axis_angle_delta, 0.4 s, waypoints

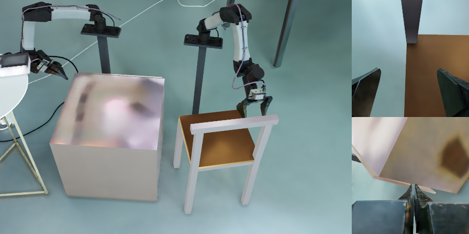R 232 -442 431, 50 80 -32, 52 -58 -63, 0. L 496 562 556, 84 29 -46, 32 -95 0, 87. Camera 1708 303 1802, -68 -6 -73, -12 99 4

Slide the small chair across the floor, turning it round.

right position: -0.1 1.5 -0.6; rotation: 0.75 -0.32 -0.57 5.0
left position: 2.6 0.9 1.3; rotation: 0.17 -0.95 -0.25 4.3
